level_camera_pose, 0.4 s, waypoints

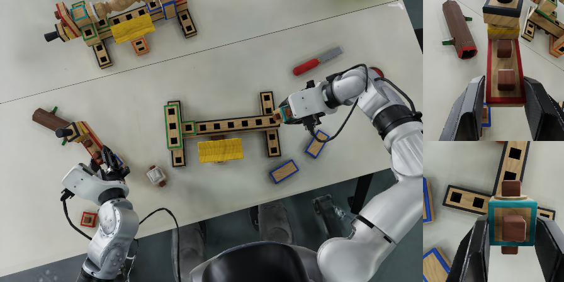R 164 751 189, -63 77 -12, -31 -11 94, 31. L -234 724 97, -39 46 79, 72 -38 58, 31. Camera 834, 0 99 17, 100 0 0
R541688297437577488469489594031 L442681274461546579572462558031

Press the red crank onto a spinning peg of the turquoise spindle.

R498680303416551480463474589000 L473667283493515599574435515000
